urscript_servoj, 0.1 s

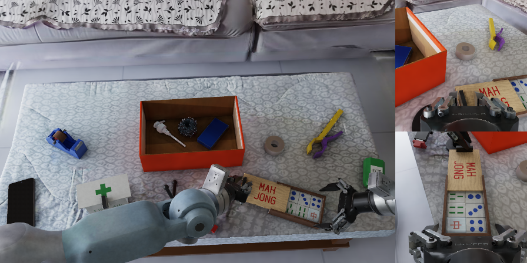R joints -27 15 -26 86 32 -7 -50, 431 -340 33, 21 53 -82, 93 -36 1, 103. L joints 4 -69 56 -95 -88 23 -40, 509 -154 59, 52 -51 -69, -59 -80 14, 30. Camera 116 -3 967, 52 -2 -85, -5 -100 0
servoj([-0.4712, 0.2614, -0.4551, 1.5014, 0.5632, -0.1231, -0.8779]) # right
rq_move(2) # right
servoj([0.0731, -1.2014, 0.9712, -1.6504, -1.5345, 0.4054, -0.7004]) # left
rq_move(180) # left

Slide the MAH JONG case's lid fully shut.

servoj([-0.4766, 0.2964, -0.4662, 1.4841, 0.5479, -0.1293, -0.8603]) # right
rq_move(0) # right
servoj([0.0893, -1.2059, 0.9912, -1.6174, -1.5074, 0.3841, -0.6712]) # left
rq_move(182) # left
